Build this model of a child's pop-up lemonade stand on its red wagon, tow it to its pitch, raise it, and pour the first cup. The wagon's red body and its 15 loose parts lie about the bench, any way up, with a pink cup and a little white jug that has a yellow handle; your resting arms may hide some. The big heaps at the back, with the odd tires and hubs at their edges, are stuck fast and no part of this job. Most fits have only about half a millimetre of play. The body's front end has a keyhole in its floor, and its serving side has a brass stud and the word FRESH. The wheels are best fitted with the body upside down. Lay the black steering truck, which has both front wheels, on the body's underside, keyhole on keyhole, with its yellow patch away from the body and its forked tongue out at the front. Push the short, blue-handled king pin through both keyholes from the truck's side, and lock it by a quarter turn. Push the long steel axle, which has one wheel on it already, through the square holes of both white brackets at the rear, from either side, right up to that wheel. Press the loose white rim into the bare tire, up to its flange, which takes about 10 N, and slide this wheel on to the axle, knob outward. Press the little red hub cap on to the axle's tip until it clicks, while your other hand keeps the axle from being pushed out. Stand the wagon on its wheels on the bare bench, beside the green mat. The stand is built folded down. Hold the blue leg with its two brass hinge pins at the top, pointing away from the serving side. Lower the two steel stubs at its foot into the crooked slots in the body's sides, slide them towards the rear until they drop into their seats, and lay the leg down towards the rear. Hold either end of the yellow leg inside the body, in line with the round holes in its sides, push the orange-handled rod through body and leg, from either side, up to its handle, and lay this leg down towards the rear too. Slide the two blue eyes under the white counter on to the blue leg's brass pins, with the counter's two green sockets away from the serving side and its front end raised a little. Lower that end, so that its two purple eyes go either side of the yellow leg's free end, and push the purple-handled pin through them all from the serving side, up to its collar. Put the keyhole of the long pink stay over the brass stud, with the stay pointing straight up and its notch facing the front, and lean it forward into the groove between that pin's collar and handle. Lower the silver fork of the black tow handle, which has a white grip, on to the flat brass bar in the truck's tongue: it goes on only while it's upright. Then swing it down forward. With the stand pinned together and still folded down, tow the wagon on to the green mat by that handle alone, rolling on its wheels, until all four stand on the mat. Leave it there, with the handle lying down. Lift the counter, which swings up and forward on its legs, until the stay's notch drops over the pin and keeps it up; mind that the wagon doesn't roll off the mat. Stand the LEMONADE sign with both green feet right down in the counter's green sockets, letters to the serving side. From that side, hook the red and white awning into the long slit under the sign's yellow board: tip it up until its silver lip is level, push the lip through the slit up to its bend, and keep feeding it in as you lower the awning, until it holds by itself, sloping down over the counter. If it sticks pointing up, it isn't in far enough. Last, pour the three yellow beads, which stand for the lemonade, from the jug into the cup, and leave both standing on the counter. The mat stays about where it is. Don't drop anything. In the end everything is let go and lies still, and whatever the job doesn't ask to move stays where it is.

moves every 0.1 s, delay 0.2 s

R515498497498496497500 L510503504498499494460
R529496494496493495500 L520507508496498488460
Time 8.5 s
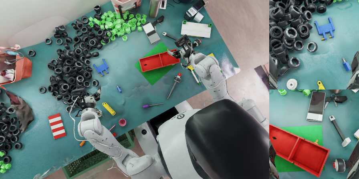C588 R558760328448556565578501562121e635755229 L432754263483556581597497523120e491749157

R531496498497495495500 L520504509497499490460
R531497497497493494500 L522504510496500489460
R534496495496490493500 L528507512494500487460e488498507
R527496498497494495500e531485512 L521504511496501491466e485496499
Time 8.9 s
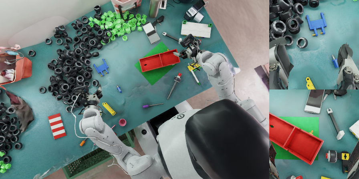C588 R568759325445563555571501571121e642752232 L440757265491563577595483526063e491750160

R526497499497495495500e535481512 L522507509494502492481
R530498495496491493500 L528510511492501490493
R528498497497493494500 L526507512494502492500e483494504
R527498498498494496500e533476505 L526507512493503494500e477492502
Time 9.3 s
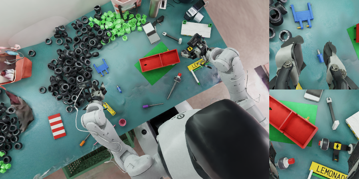C588 R580757323444570544561500579121e654746236 L450760270501571571592471527030e486748163

R530498496497493496500e538469505 L528511510490503495500
R534499496496493494500 L533510513491504494500
R520500498498496496500 L532509514492504496500e482492513
R507500501e517482502 L532509514492504498500e478490511
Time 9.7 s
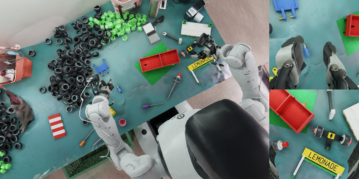C588 R591755321444575535552500585121e665737238 L462764274511578561590466528030e480746167

Re519479503 L531511512491504500500
R502503498 L520506508495503500500
R501502498 L521505509497503501500e487493508
Re510487502 L526509511495502502500e485491512
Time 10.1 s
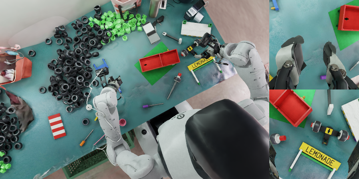C588 R592755321444576534552499585121e671731239 L474767279515584553590467527030e476744173

Re513483503 L532512512494504503500
R502502499 L520506508497503502500
L521506508497502501500e490492512
L526509511496501503500e489490517
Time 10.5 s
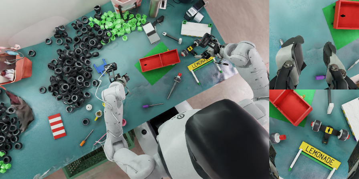C588 R592755321445576534552499585121e673728239 L484771282514587547592471526030e473742179

Re509487503 L531511513496503505500
Re509486503 L520506508498502503500
L521506508498502502500
L526508511498501503500e495491520
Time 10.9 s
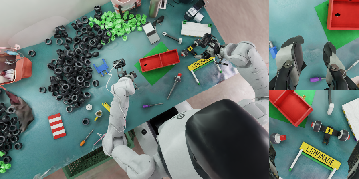C588 R593756321445576534552499585121e674726240 L494774286512590543594476525030e471740186

L535510513498502503500e496489525
L516506507499502504500
L519506508499501503500
Re505492502 L526509512499500503500
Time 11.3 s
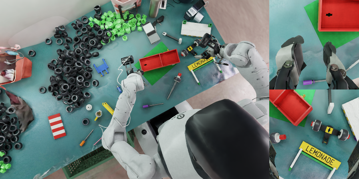C588 R592756321444576534552499585121e675725240 L504777290509591540595480524030e472738193

Re505492502 L536510513499502503500e513496525
L520506507e503494516
L518506508
L525509512499500502500
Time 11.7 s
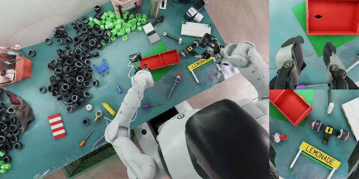C588 R593756321445576534552499585121e676723240 L514780294506592539596484524030e477737200

L534511513499501502500
L520506508
L519507507
L525509511500499502500
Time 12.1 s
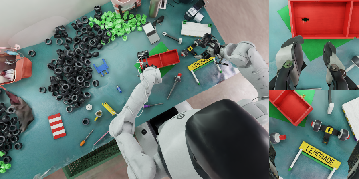C588 R592756321444576534552499585121e676723240 L524783298504592539596486523030e483737207

L532509511
L521506507
L515506506
L514506507
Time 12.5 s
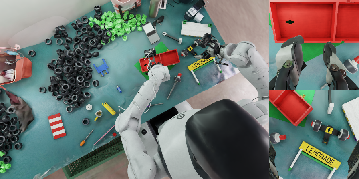C588 R592756321444576534552499585121e676723240 L534786302502592539596487524030e491736211

L515505506
L511504505
L509503504
L508502504e513501502
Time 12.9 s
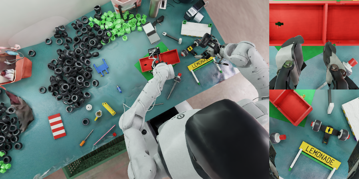C588 R592756321444576534552499585121e676723240 L539788305502592539596487524030e496736213

L507502503e513502501
L508504501
L506504501
L506503502
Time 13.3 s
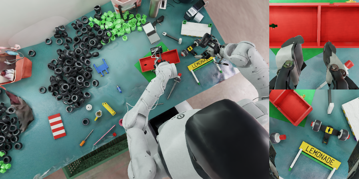C588 R592756321444576534552499585121e676723240 L542789306502592539596488524030e500736214

L504502502
L502501501
hold
hold
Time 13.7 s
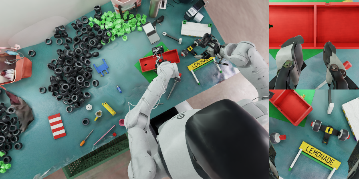C588 R592756321444576534552499585121e676723240 L544790306502592539596488524030e502736215

hold
L501513505499501501500
L502524508
L502526506
L502519503
L501515503
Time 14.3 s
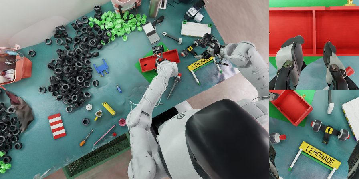C588 R592756321444576534552499585121e676723240 L544797310501592539597489523030e505736215

L500513504
L500513503
L501510502
L501508502
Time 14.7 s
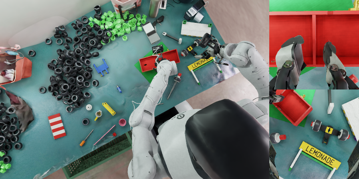C588 R592756321444576534552499585121e676723240 L544802311501592539597489523030e509735216

L500507502
L500507502
L500507503
L500506502
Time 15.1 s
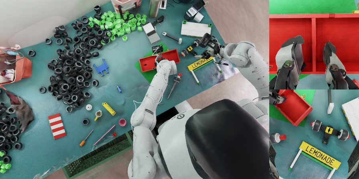C588 R592756321444576534552499585121e676723240 L545805312501592538597489523030e511735217

L500503501500501500470
L500500501500501500470
L500499501500500500483
L500500500500500500495
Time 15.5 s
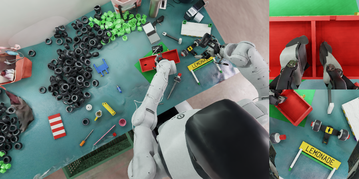C588 R592756321444576534552499585121e676723240 L545807313502592538597489522005e511734217

L500500500500500500495
L500500500500500500495
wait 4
L499482500
L499464500501499499495
L499449504508498495495
L499445501512497490495
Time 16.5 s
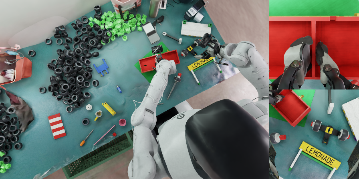C588 R592756321444576534552499585121e676723240 L544803311502593536596489524005e509735216

L496448497513496487495
L497449496513495487495
L497448496512495486495
L497448496512496486495e505516473
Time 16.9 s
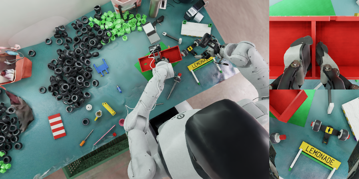C588 R592756321444576534552499585121e676723240 L543780311513585552591470527005e501740208

L493455495512496486495e513518470
L495462492511496484495
L490479489511496484495
L485491486511496485495
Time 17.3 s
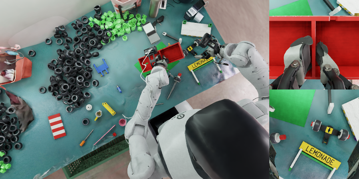C588 R592756321444576534552499585121e676723240 L541763308526571565581447525005e501747196

L483500483509496485496
L484498484509497485495
L484498484509497485496
L484499483509497484496e517503464
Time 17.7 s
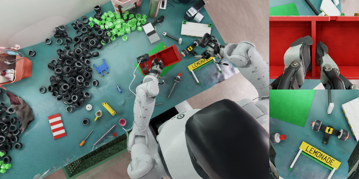C588 R592756321444576534552499585121e676723240 L536760303538553576566427518005e505751180

L484499483508498484495
L483499484508499484495
L483498485508499484495
L482501484507499485495
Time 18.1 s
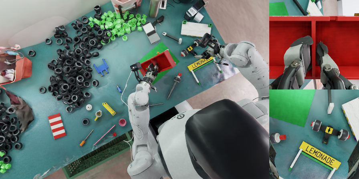C588 R592756321444576534552499585121e676723240 L530759296548533582546412508005e510752167

L483502484507500485495
L483503484507501484495
L489504490504500491495
L492509493502500496496
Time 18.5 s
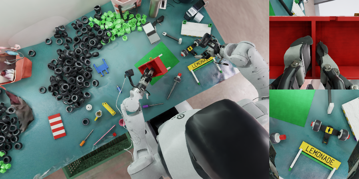C588 R592756321444576534552499585121e676723240 L524759290554511583524403498005e512752161

L495507494503501495495
L493510494502500495495
L494507494502500496495
L496505495502501497495
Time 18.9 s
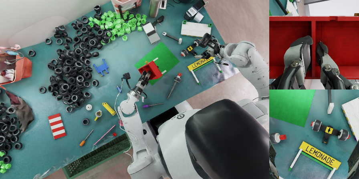C588 R592756321444576534552499585121e676723240 L521763287554506584517402495005e512752159

L496504496502501497495
L496503497502500498495
L496503498502500498496
L497503497502500497496
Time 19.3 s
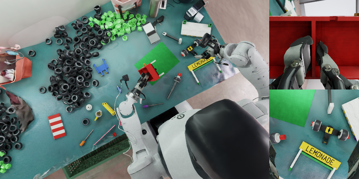C588 R592756321444576534552499585121e676723240 L520766285555502583513401494005e511752158

L498501498
L499498500
L500498500
L500498500
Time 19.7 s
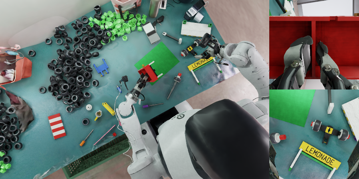C588 R592756321444576534552499585121e676723240 L519767284555500583511401493005e511752158

L500497500
L500497500
L499497500
L499498500
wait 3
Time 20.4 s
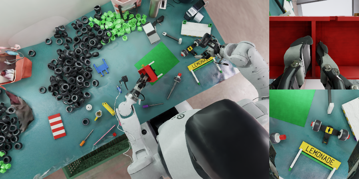C588 R592756321444576534552499585121e676723241 L519767284555499583511401492005e511752158

R486497492496499505460
R473494485492499509460
R473494486492498509460
R473492485493498509460
R471491484492498510460
